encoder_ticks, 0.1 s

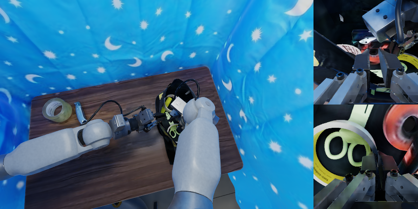R joints -121 -72 29 57 96 -20 -57, 617 -381 26, 6 2 -100, 78 -62 4, 5. L joints 152 84 -109 -69 -90 12 1, 635 -289 127, 41 -82 -41, -89 -45 -1, 16. Camera 454 -267 758, 34 3 -94, 9 -100 0
672,1233,2375,2695,3144,1816,1404,5,3781,3002,804,1260,1023,2185,2057,16

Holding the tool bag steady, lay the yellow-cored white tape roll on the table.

699,1227,2368,2707,3134,1815,1409,0,3788,3003,807,1262,1027,2180,2056,16
